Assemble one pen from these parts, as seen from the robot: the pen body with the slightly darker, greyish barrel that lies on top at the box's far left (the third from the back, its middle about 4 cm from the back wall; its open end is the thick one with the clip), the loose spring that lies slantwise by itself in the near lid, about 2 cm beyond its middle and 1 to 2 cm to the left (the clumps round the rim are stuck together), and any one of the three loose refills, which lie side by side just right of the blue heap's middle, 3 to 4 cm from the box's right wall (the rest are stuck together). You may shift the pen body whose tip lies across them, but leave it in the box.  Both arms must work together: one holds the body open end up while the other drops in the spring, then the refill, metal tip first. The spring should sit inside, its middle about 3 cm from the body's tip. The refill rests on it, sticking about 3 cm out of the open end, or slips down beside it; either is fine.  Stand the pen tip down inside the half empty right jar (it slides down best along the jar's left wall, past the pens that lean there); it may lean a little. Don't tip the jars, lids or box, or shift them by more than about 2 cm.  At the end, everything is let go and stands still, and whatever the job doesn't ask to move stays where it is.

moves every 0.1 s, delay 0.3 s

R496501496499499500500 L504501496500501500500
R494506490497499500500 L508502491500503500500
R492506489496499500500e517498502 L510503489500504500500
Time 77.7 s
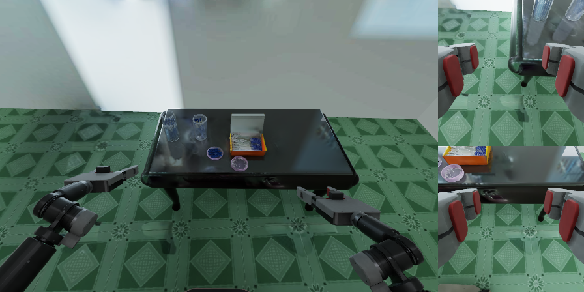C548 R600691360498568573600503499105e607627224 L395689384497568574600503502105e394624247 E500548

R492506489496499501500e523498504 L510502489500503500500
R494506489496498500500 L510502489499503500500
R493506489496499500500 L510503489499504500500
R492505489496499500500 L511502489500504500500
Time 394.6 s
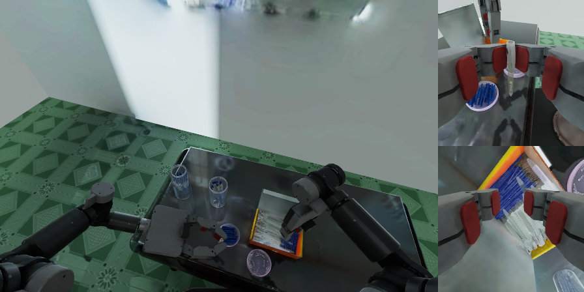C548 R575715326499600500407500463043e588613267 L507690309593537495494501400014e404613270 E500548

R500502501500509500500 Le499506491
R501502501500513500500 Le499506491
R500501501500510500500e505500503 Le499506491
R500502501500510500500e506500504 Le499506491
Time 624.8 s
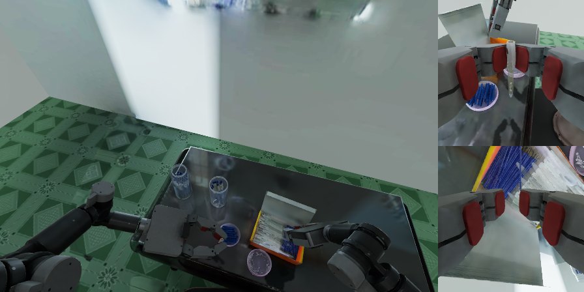C548 R575710325492593536402499479027e607626234 L507690309593537495494501400013e408612270 E500548

Le502506491
Le502506491
Le502506491
Le502506491
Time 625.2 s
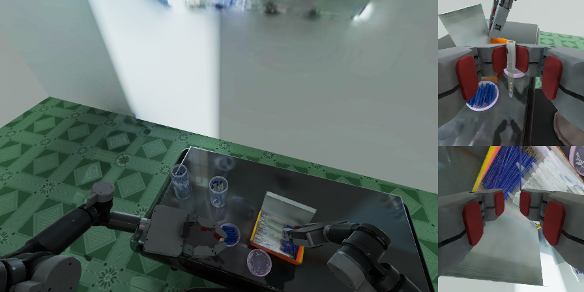C548 R575710325492593536402499479026e607626234 L507690310593537495494500400013e408612270 E500548

Le503506491
Le503506491
R500501500500500500505 Le502506491
Le502506491
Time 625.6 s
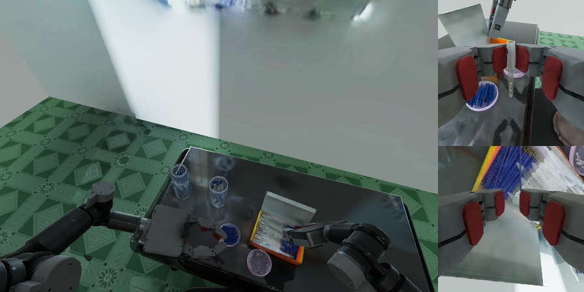C548 R575710325492593536402499479027e607626234 L507690310593537495494500400013e408612270 E500548

Le502506491
Le502506491
Le502506491
Le503506491
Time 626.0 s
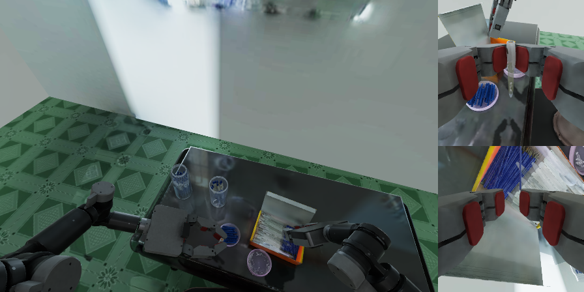C548 R575709325492593536402499479026e607626234 L507690309593537495494500400013e408612270 E500548

Le503506491
Le502506491
R500500500500500500505 Le502506491
Le502506491
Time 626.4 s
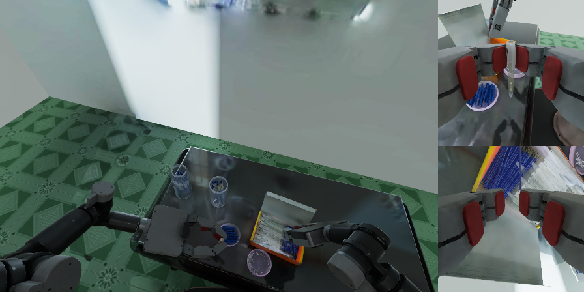C548 R575709325492593536402499479028e607626234 L507690310593537495494500400013e408612270 E500548

Le502506491
Le502506491
R500500500500500500505 Le503506491
Le503506491
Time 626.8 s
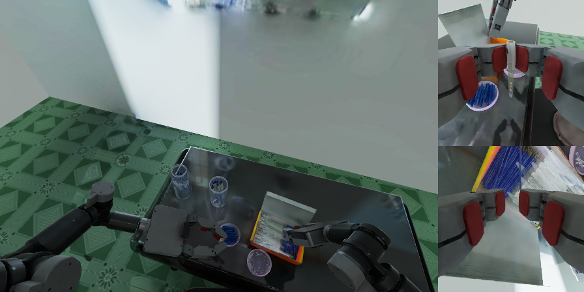C548 R575709325492593536402499479026e607626234 L507690309593537495494501400013e408612270 E500548

Le502506491
Le502506491
R500500500500500500505 Le502506491
Le502506491
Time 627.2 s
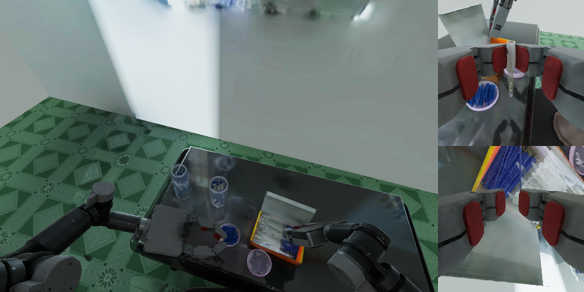C548 R575709325492593536402499479027e607626234 L507690310593537495494500400013e408612270 E500548

Le502506491
Le503506491
R500500500500500500505 Le503506491
Le502506491
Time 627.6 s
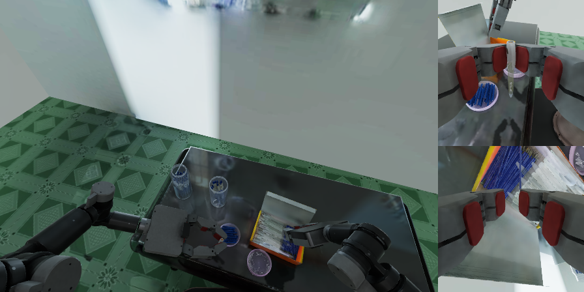C548 R575709325492593536402499479027e607626234 L507690309593537495494501400013e408612270 E500548

Le502506491
Le502506491
Le502506491
Le503506491
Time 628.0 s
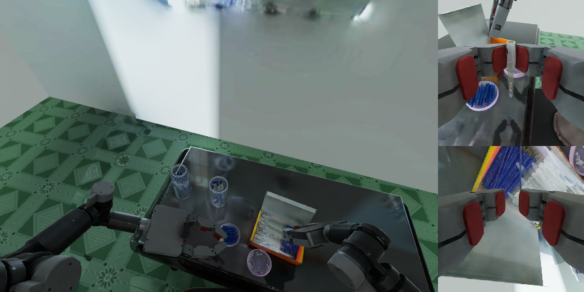C548 R575710325492593536402499479027e607626234 L507690310593537495494500400013e408612270 E500548

Le503506491
Le502506491
R500500500500500500505 Le502506491
Le502506491
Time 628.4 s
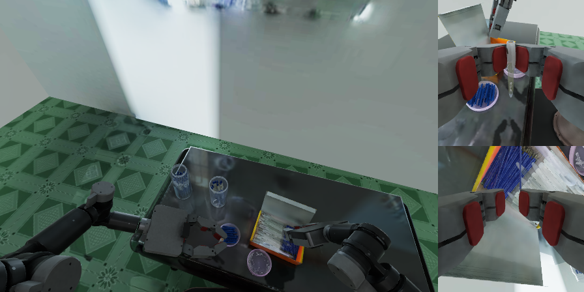C548 R575710325492593536402499479026e607626234 L507690310593537495494500400013e408612270 E500548

Le502506491
Le503506491
R500501500500500500505 Le503506491
Le502506491
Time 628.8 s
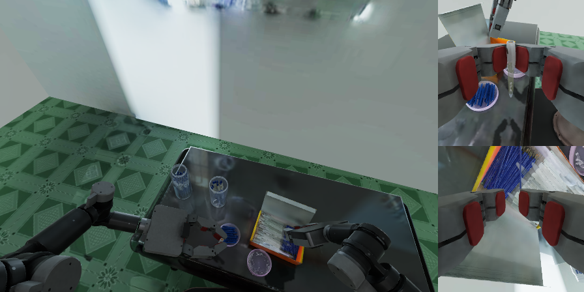C548 R575710325492593536402499479026e607626234 L507690309593537495494501400013e408612270 E500548

R499503500499498504500 Le503506491
R497506500498496508500 Le503506491
R499506501498496508500 Le504506491
R499505500498496506500 Le503506491
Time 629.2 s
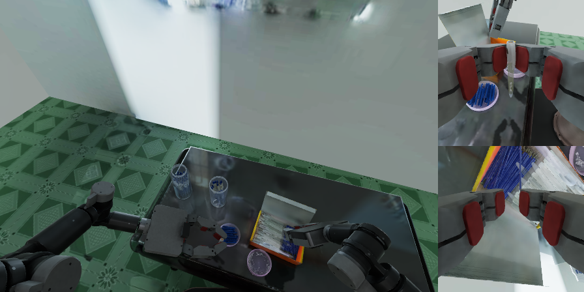C548 R574710325489593535403497478026e608626234 L508690310593537495494501400013e408612270 E500548

R501505501499496505494 Le503506491
R500505501499497506500 Le503506491
R500505500499498505505 Le504506491
R500503500499497504500 Le505506491
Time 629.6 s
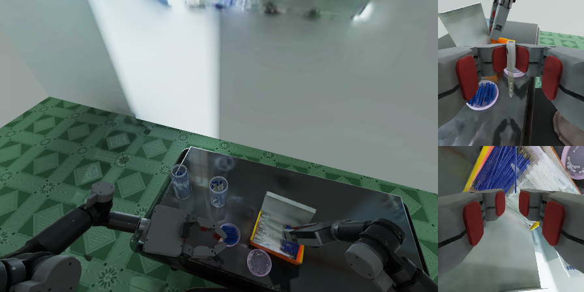C548 R573712325477592532405486471019e615624235 L507690309593537495494501400013e408612270 E500548

R500503500499497504500 Le505506491
R501503501499498504500 Le505506491
R500503500499499503500 Le505506491
R500503501499499502500 Le505506491
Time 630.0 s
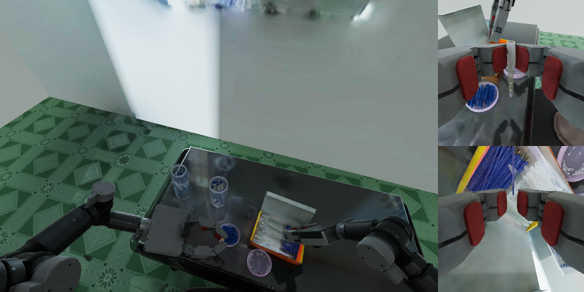C548 R573714325469590529408479468023e620622237 L507690310593537495494501400013e408612271 E500548

R499503500499498503500 Le505506491
R500502500500498503500 Le504506491
R501502501500499502500e501499502 Le504506491
R500503500499499502500 Le503506491
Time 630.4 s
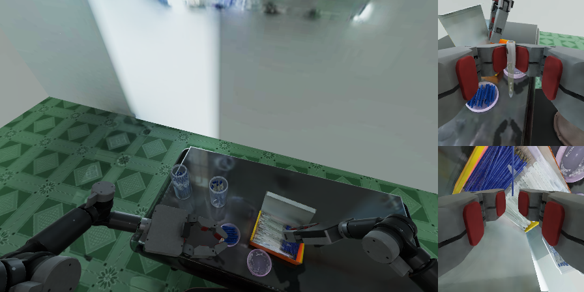C548 R572715325464589527410474466025e623621238 L507690310593537495494501400013e408612271 E500548

R499502501499499503500 Le503506491
R499502501500498503500 Le503506491
R500502501500498503500 Le504506491
R500502500499499503500 Le505506491
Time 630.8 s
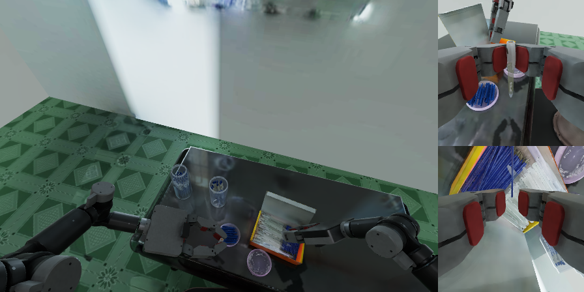C548 R572716325460588526412470464026e625620240 L507690309593537495494501400013e408612270 E500548

R500502500499499502500 Le505506491
R500503501499498502500 Le505506491
Le505506491
Le505506491
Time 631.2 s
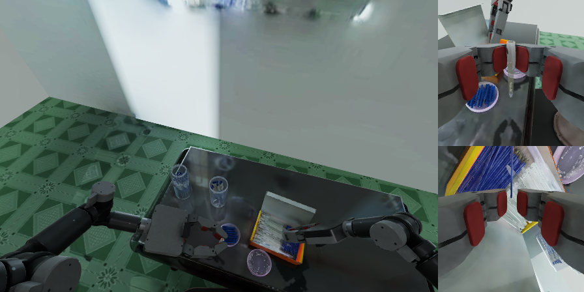C548 R571717325455586524414466462025e627619241 L508690310593537495494501400013e408612271 E500548

Le504506491
Le505506491
Le503506491
Le504506491
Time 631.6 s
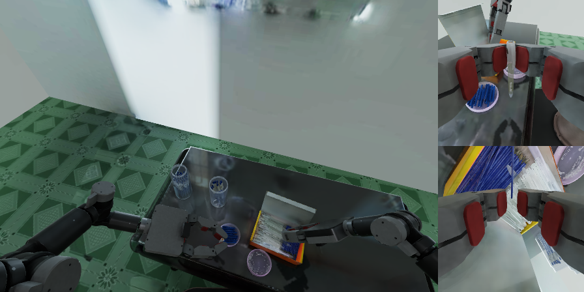C548 R571718325454586523415465461023e627618243 L507690310593537495494500400013e408612271 E500548

Le505506491
Le505506491
Le505506491
Le505506491
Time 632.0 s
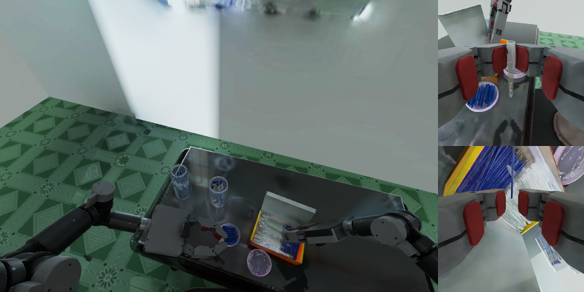C548 R571718325454586523415465461025e627618243 L507690309593537495494501400013e408612271 E500548

Le505506491
Le504506491
Le504506491
Le503506491
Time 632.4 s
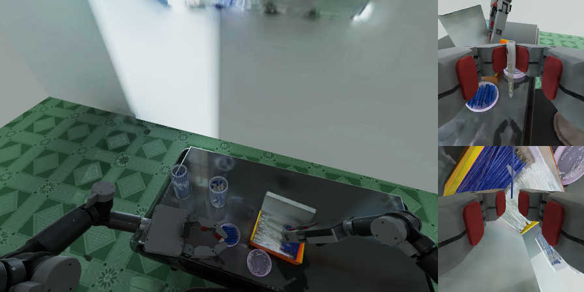C548 R571718325454586523415465461026e627618243 L507690310593537495494501400013e408612271 E500548

Le503506491
Le504506491
Le505506491
Le505506491
